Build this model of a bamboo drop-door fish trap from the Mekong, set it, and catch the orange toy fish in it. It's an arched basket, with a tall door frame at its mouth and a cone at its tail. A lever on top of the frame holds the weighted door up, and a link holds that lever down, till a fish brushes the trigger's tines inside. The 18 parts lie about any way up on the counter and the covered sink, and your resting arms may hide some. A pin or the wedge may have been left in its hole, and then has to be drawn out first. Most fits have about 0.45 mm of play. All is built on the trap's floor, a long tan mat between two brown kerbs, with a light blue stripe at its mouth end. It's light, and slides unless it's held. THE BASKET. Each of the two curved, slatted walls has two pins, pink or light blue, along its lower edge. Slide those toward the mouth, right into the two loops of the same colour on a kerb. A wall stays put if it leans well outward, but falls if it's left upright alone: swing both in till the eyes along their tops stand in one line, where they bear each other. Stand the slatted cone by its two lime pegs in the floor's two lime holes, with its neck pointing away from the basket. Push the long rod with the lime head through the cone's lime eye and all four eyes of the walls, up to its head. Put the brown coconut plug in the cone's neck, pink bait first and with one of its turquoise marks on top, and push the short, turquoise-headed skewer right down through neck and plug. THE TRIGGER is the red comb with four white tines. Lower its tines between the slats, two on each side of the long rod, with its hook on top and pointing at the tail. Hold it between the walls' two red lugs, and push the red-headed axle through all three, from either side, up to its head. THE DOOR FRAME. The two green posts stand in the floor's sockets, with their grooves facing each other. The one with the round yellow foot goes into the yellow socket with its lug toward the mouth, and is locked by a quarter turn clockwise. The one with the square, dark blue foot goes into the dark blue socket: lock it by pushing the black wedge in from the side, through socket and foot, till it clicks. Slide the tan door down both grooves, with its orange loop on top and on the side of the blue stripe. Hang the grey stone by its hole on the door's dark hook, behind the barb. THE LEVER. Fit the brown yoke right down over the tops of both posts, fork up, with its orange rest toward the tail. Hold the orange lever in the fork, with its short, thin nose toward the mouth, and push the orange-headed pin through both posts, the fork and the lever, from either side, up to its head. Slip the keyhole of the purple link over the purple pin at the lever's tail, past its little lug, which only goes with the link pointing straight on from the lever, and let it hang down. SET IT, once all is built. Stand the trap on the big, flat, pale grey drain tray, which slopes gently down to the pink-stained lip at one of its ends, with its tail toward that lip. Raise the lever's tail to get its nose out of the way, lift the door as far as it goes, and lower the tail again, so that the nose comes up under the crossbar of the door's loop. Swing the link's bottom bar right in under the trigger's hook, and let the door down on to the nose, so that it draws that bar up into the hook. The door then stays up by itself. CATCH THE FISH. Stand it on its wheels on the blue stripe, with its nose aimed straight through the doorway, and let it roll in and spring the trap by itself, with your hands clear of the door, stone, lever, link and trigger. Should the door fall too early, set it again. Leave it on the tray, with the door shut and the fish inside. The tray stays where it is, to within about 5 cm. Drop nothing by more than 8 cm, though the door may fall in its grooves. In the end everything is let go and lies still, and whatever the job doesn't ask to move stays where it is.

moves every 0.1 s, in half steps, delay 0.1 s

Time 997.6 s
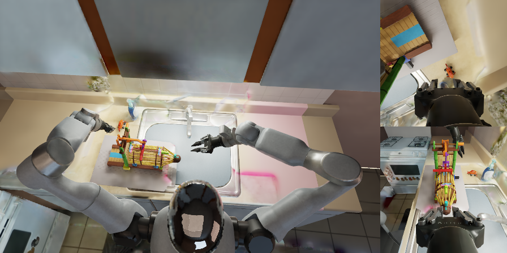C558 R500749375423563508510499600024e623669316 L390767415504588547412481543040e401643309

L496544542502480487500
L492550546501476485500
L493546538500478490500e490536545
L495538536500482492500e495530540
L496534533500484490500
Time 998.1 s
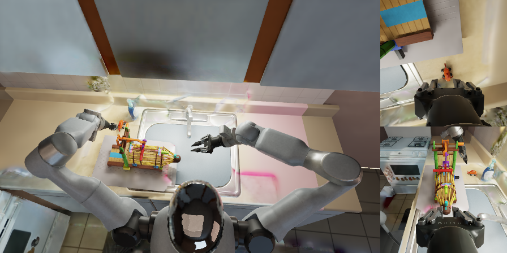C558 R500749375423563508510499600024e623669316 L389778424504588548404491525040e396652319

L493532530500486492500
L494524523501488494500
L499514515501492496500
L498512511499494496500
L498512513499494496500
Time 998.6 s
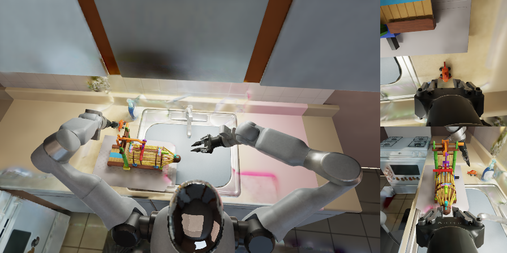C558 R500749375423563508510499600024e623669316 L388785430505587549401497515040e394658325

L498514513502494498500
L498512511502494498500
L501512508
L500510508500496498500
L498510511499494496500
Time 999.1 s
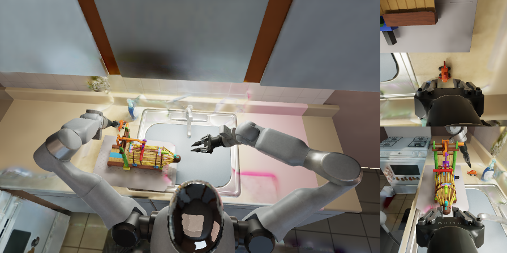C558 R500749375423563508510499600024e623669316 L388787432504587550401499510040e394660327

L499506506
L498504502
hold
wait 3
L502518510
L504536520498498502500
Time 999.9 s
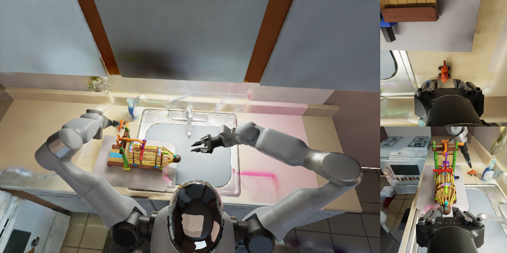C558 R500749375423563508510499600024e623669316 L388789434505587550400501508040e394662329

L504542524
L504534524498498502500
L502526520
L501518514
L500514512
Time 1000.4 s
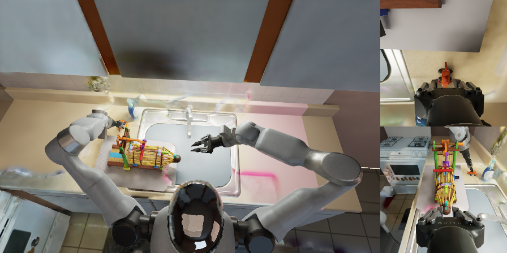C558 R500749375423563508510499600024e623669316 L389798438503587548400500506040e395668336

L502512512
L502512510
L502510510
L502510510
L502510510
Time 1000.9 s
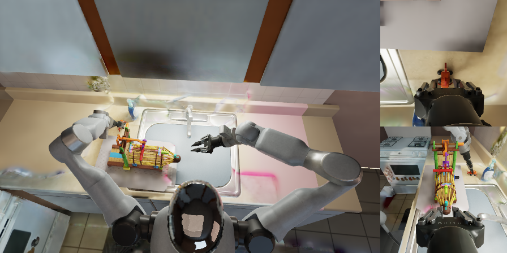C558 R500749375423563508510499600024e623669316 L389801440502587548400499506040e396671339

L501510508
L503504506e510500510
L503498504e509496506
L500498502500500502460
L498500500500500500460
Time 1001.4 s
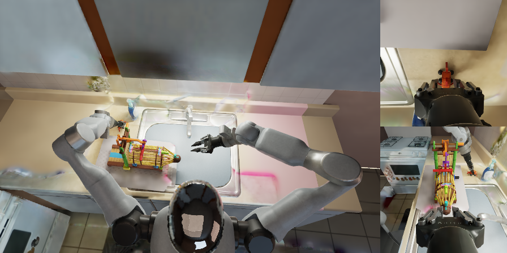C558 R500749375423563508510499600024e623669316 L389803441502587549400499506035e397672340

L502500500500502500471
L500500500500500500479
L498500500500500500479
L500500500500500500479
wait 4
L500484500
L500470500
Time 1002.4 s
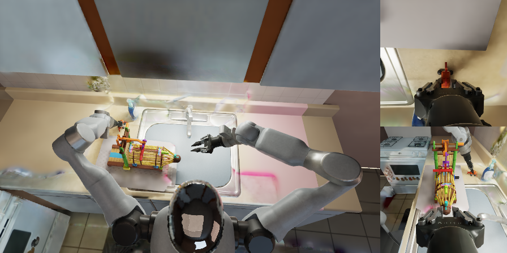C558 R500749375423563508510499600024e623669316 L389803441503587548400500506022e398671340

L502448500500502500490
L503438495500504500490
L504434487500512502490
L504436477500520502490
L505448462498528500490
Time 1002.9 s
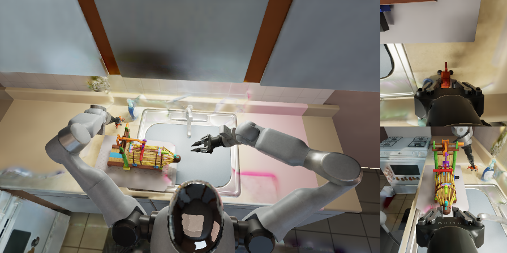C558 R500749375423563508510499600024e623669316 L389789439505588548401498513022e398664334

L506456454498532500490e502466465
L504464448498534500490e502468467
L504466446498536502490
L504466448500536502490
L504466448500536500490
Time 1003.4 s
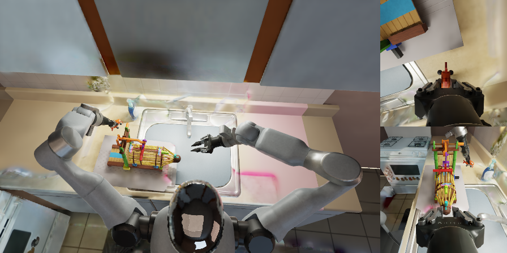C558 R500749375423563508510499600024e623669316 L391779427518589543410497543022e397656326

L504466448498538500490
L503466451498538500490
L503470453500536502490
L501476453500536502490
L504490448498536500490e502492491
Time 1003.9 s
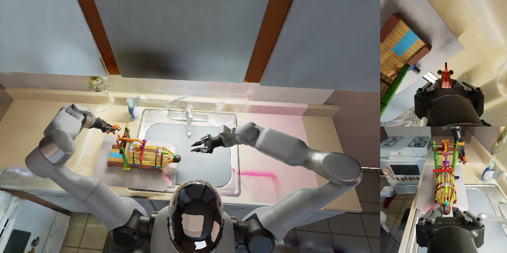C558 R500749375423563508510499600024e623669316 L392772414530589533430497571022e396652319

L503500451500536500490e502496498
L500508449500538502490
L502514449498538502490
L505516450498536502490
L505516450498536502490
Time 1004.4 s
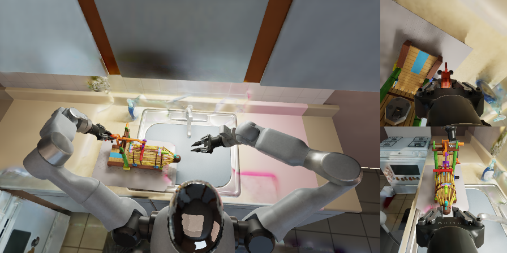C558 R500749375423563508510499600024e623669316 L394773400538590521458497591022e395652318

L504518448498536500490
L505518452498534500490
L504512469498522500490
L503508475500518500490e472516479
L503510475500518500490e462520471
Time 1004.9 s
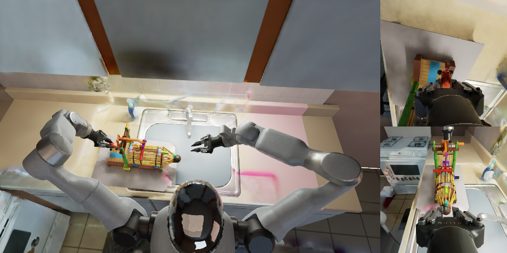C558 R500749375423563508510499600024e623669316 L394777389540591508485498599022e393653318

L508506478500516498490
L507502484500514500490
L504502491500508500490e474516479
L504502491500508500490e466524472
L506502491502508498490
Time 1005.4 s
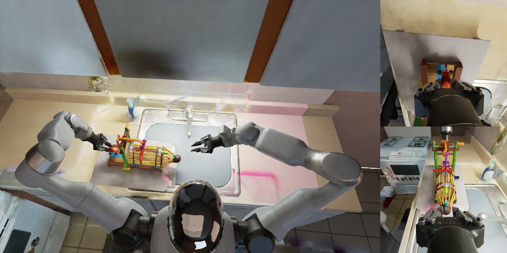C558 R500749375423563508510499600024e623669316 L394779384540591503497498600022e387657313

L506502491502510498490
L504504487500510500490
L504502489500508500490e474522479
L503500495e474522479
L507498503
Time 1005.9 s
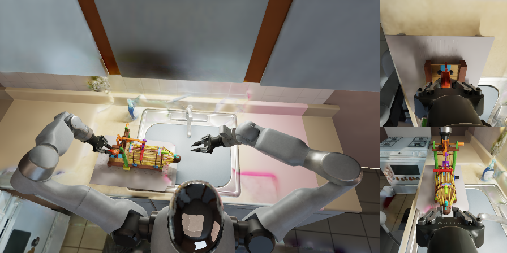C558 R500749375423563508510499600024e623669316 L395779381541591500504498600022e383660309

L503498504
hold
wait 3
L502506500
L502512500
L504516499
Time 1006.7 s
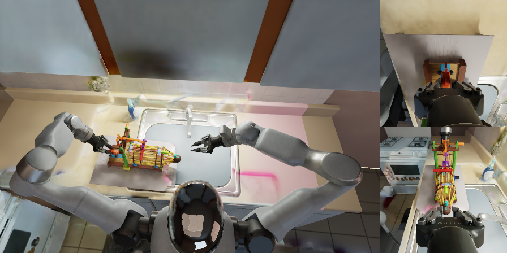C558 R500749375423563508510499600024e623669316 L395780382541591500504498600022e381662308

L506516499e480526492
L504510499e477528486
L506508501
L505510503
L504510501
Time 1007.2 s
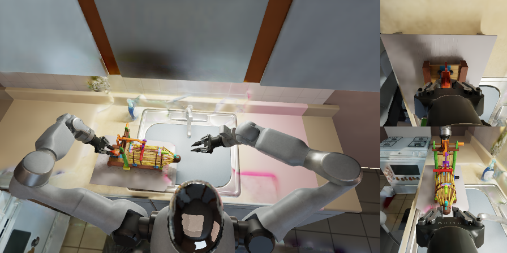C558 R500749375423563508510499600024e623669316 L396783382541591500504498600022e378666307

L502504500e491514496
L502500500e491512496
hold
hold
L500502500498500500524
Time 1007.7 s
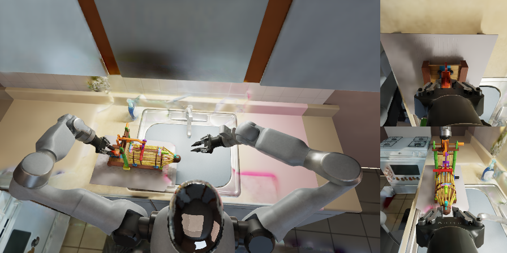C558 R500749375423563508510499600024e623669316 L397784382541591500504498600022e377667306

L500502500498500500524
L498500500500500500520
L498500500500500500507
hold
hold
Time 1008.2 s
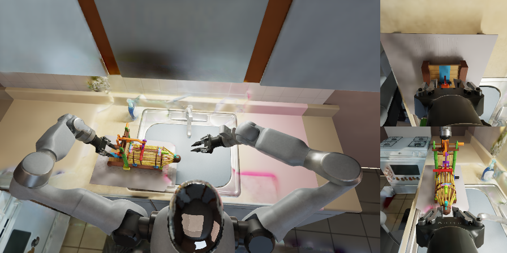C558 R500749375423563508510499600024e623669316 L397784382541591500504498600044e377667307

hold
hold
hold
L496486499
L490472500
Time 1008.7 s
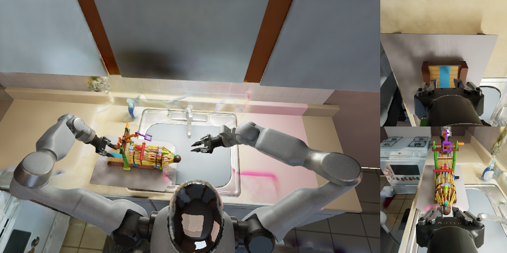C558 R500749375423563508510499600024e623669316 L396784382541591500504499600044e377667306

L478444504
L470426504
L465416507
L465418507
L473436507
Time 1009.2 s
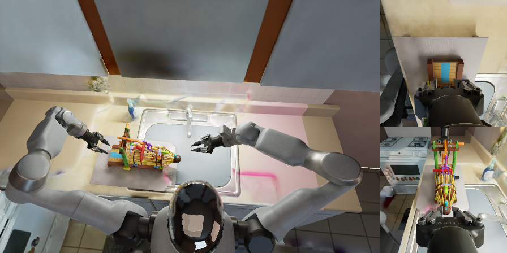C558 R500749375423563508510499600024e623669316 L391768382542591499505499600044e378663303

L481454506e514480499
L491478504e511486504
L492492501
hold
hold
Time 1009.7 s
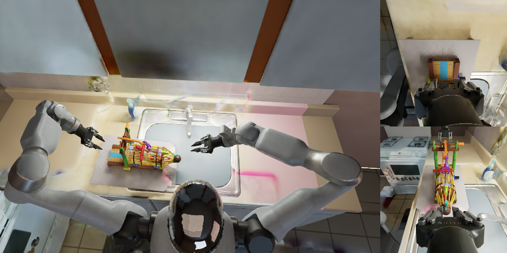C558 R500749375423563508510499600024e623669316 L387760383541591500504498600044e380660302

hold
hold
hold
hold
hold
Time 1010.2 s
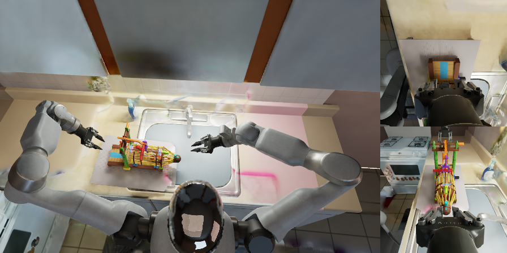C558 R500749375423563508510499600024e623669316 L387760382541591500504498600044e380660302

hold
hold
hold
hold
hold
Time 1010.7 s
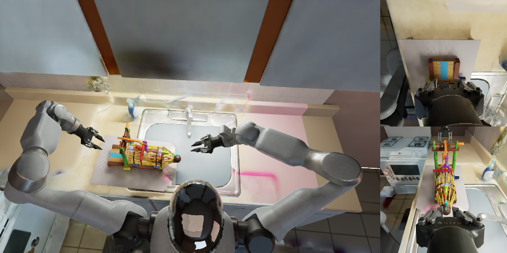C558 R500749375423563508510499600024e623669316 L387760382541591500504498600044e380660302

hold
hold
hold
hold
hold
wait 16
done
